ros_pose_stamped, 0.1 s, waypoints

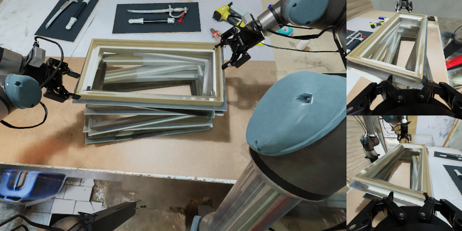R 663 -224 197, -19 71 -68, 97 25 0, 88. L 518 292 201, 14 -54 -83, -97 -25 0, 88. Camera 199 -75 735, 38 3 -93, 4 -100 -2
right_pose: {position: {x: 0.6626, y: -0.2237, z: 0.1973}, orientation: {x: -0.561, y: -0.726, z: -0.243, w: 0.316}}
right_gripper: {position: 0.0876}
left_pose: {position: {x: 0.5182, y: 0.2916, z: 0.2015}, orientation: {x: 0.757, y: -0.583, z: 0.232, w: 0.181}}
left_gripper: {position: 0.0876}

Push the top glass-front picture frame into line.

right_pose: {position: {x: 0.6509, y: -0.2084, z: 0.2029}, orientation: {x: -0.589, y: -0.703, z: -0.255, w: 0.307}}
left_pose: {position: {x: 0.5472, y: 0.3183, z: 0.2050}, orientation: {x: 0.734, y: -0.613, z: 0.224, w: 0.190}}
